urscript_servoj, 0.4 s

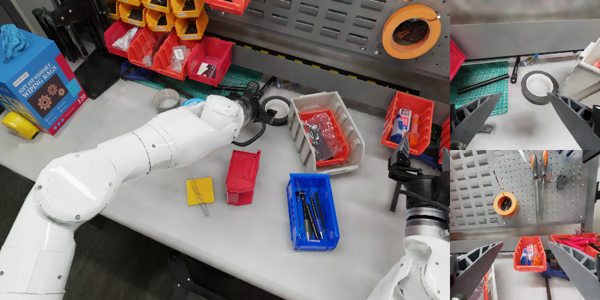R joints -70 -78 110 -101 11 33 18, 651 -348 218, 100 2 3, 3 -100 -9, 83. L joints -9 -78 34 -50 -128 18 17, 767 54 76, 76 -19 -62, -24 -97 0, 83. Camera 193 -34 772, 48 16 -86, 32 -95 0
servoj([-1.2147, -1.3613, 1.9118, -1.7614, 0.1913, 0.5711, 0.3113]) # right
rq_move(0) # right
servoj([-0.1643, -1.3566, 0.5885, -0.8794, -2.2390, 0.3131, 0.2998]) # left
rq_move(1) # left

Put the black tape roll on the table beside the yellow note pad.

servoj([-1.3240, -1.2890, 1.9577, -1.9357, 0.2202, 0.7871, 0.3901]) # right
rq_move(162) # right
servoj([-0.0491, -1.4765, 0.6053, -0.6230, -2.2122, 0.3355, 0.1937]) # left
rq_move(21) # left
